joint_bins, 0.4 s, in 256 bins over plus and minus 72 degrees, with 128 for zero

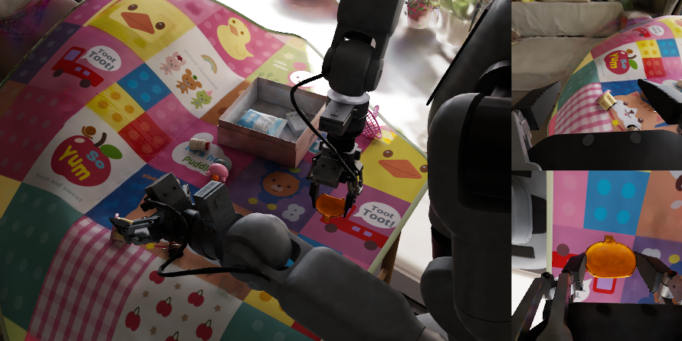R joints 47 73 -118 117 77 -25 -3, 290 -51 71, -3 17 -98, 99 14 0, 61. L joints 76 -81 -31 -115 -7 24 5, 537 222 181, 95 -12 -28, -12 -99 1, 98. Camera -70 773 959, 41 -63 -66, -84 -54 0

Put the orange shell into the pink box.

138 123 118 122 110 137 113 55 128 128 128 128 128 128 128 255
